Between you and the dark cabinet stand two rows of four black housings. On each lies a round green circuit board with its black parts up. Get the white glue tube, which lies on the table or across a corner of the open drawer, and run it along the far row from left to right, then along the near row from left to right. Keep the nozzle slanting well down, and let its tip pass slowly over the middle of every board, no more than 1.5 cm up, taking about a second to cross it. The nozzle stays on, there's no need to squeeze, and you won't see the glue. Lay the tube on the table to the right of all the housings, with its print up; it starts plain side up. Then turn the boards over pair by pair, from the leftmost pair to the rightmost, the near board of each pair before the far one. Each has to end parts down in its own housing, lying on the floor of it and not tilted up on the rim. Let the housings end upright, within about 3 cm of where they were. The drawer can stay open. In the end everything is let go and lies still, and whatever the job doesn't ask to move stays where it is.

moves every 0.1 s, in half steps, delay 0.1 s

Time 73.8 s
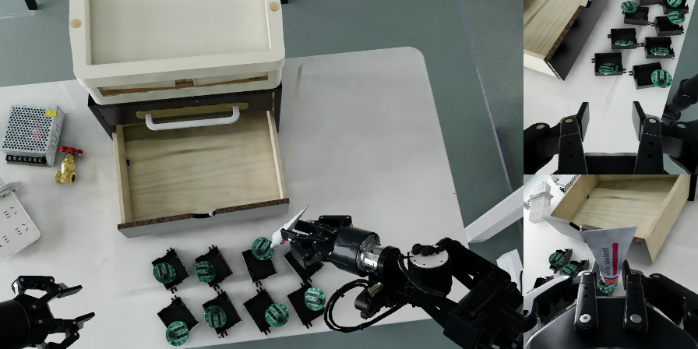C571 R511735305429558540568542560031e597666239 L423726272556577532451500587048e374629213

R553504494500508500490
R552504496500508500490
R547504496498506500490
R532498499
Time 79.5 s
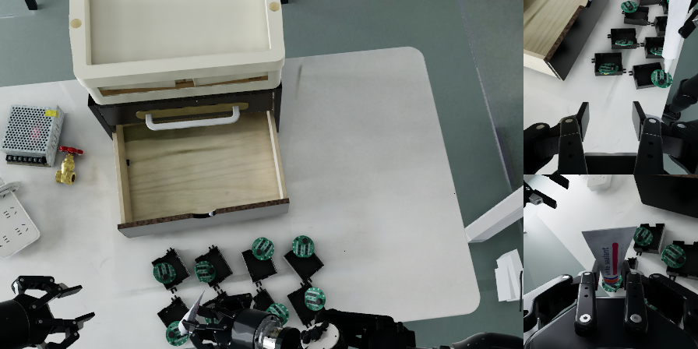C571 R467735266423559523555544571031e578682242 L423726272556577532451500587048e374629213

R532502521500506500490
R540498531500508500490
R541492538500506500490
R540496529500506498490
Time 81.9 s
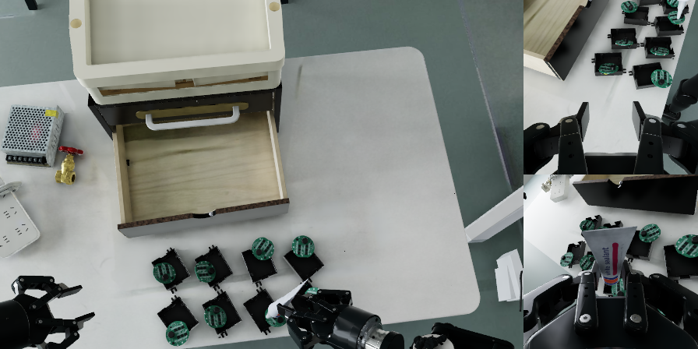C571 R508735272429559539568544559031e605664227 L423726272556577532451500587048e374629213

R526500502500504498490
R526500502
R524500502500504500490
R526500504
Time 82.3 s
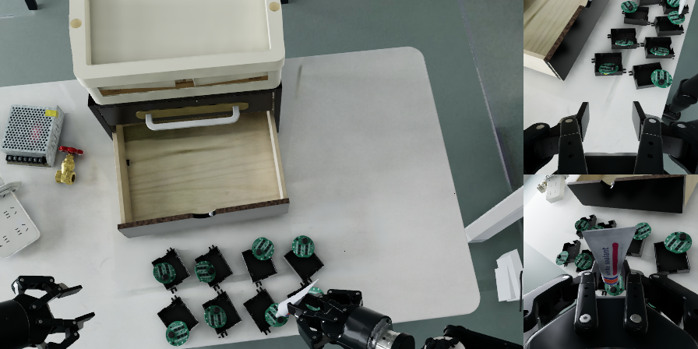C571 R512735272429558540569543558031e607661225 L423726272556577532451500587048e374629213

R526502502498504500490
R532502507500506498490
R533500509
R540504521500506498490
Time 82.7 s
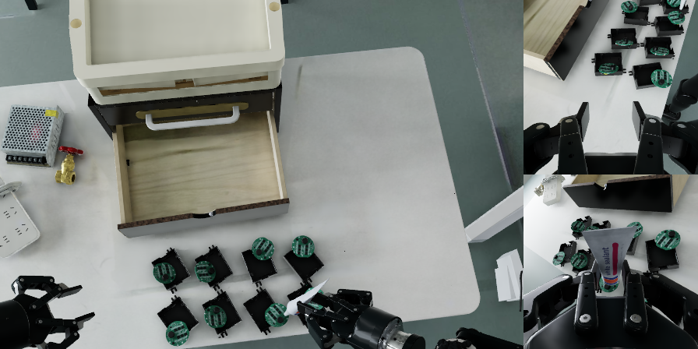C571 R517734272430558541570544556031e608658224 L423726272556577532451500587048e374629213

R545510534500508498490
R544510530500506498490
R538508523500506500490
R533504517
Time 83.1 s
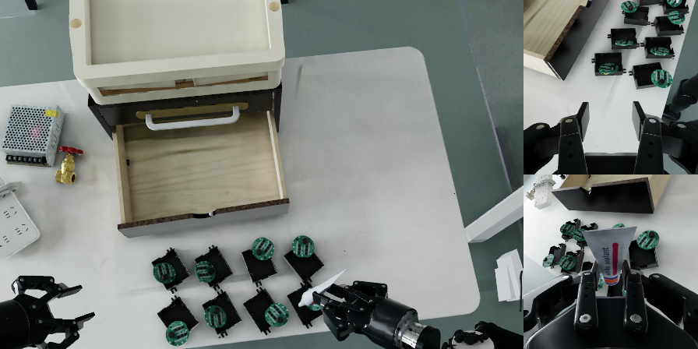C571 R524736277432558544572544553031e610656223 L423726272556577532451500587048e374629213

R529502510
R528496506500504498490
R528490506
R526488506500504498490
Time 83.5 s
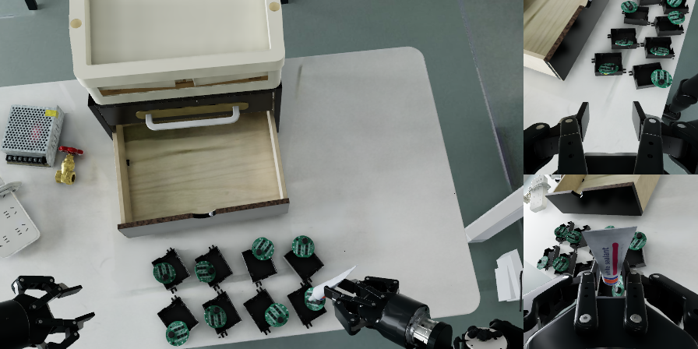C571 R529736278433559545573544552031e610653222 L423726272556577532451500587048e374629213

R524488506
R524488506500504500490
R526488506
R530494506500504498490
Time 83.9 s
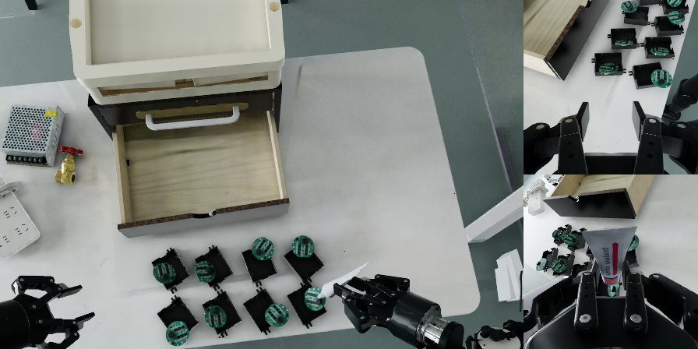C571 R533733279434559546574544551031e612650221 L423726272556577532451500587048e374629213

R534502507500506498490
R524504504
R512502503
R504500502
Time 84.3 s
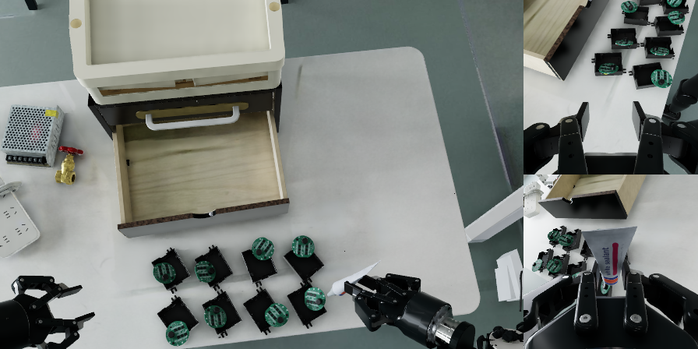C571 R536734280435559548576543549031e612648220 L423726272556577532451500587048e374629213

R504498502
R504498502
R504498502
hold
hold
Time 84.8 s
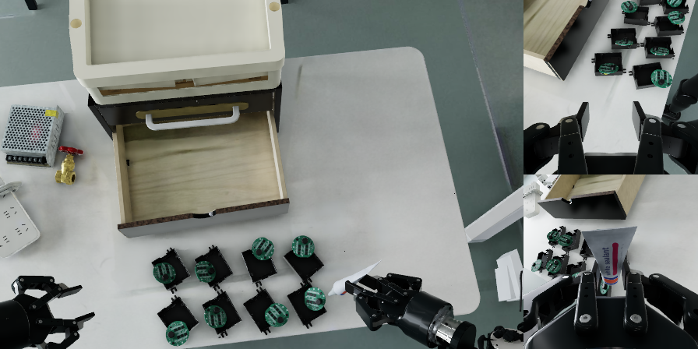C571 R537733280435559548576543549031e612647220 L423726272556577532451500587048e374629213

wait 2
R500488500
R500474500502498498490
R502472504515484487490
R501474508528474478490
R503490512545458466490
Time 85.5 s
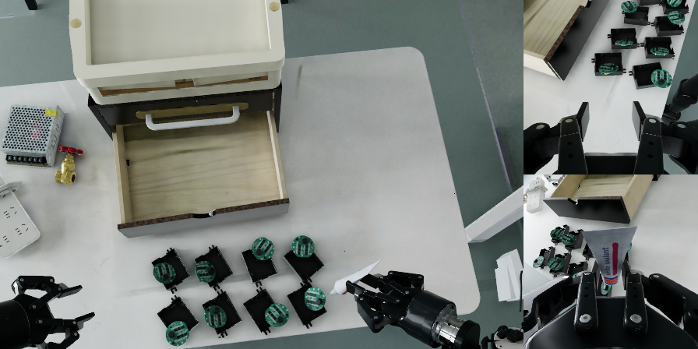C571 R537728280435559548573532560031e613645220 L423726272556577532451500587048e374629213

R503504512558444455490
R507516515566438449490
R503518514571434448490
R507524513571432448490
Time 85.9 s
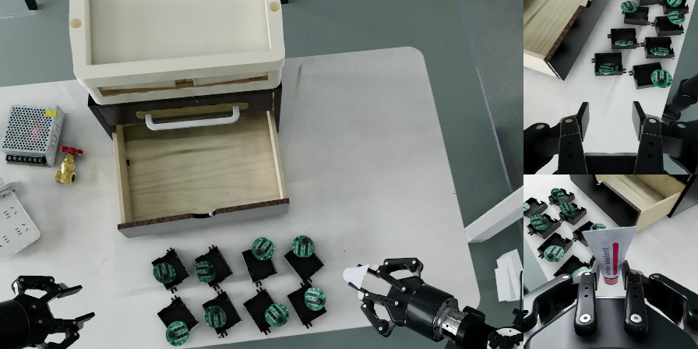C571 R538731282436561546538473588031e612645222 L423726272556577532451500587048e374629213

R507524513571432448490
R513530513569432447490
R515530513569430447490
R521532518569430447490
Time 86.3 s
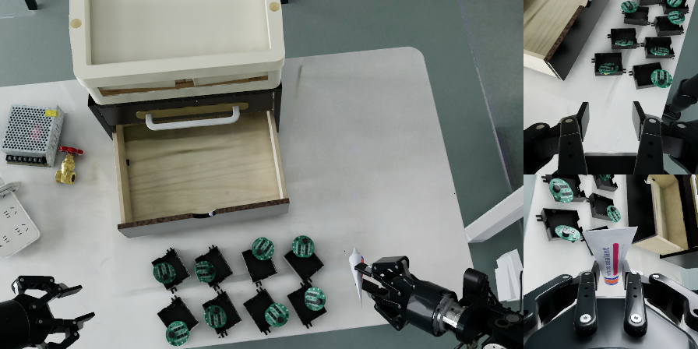C571 R541737284437563545474428565031e611648224 L423726272556577532451500587048e374629213

R522534520568430449490
R526534524568430449490 L502500498502502500500
R526534526570428450490 L504502496502504502500
R527530532568428449490 L523514490503518516488
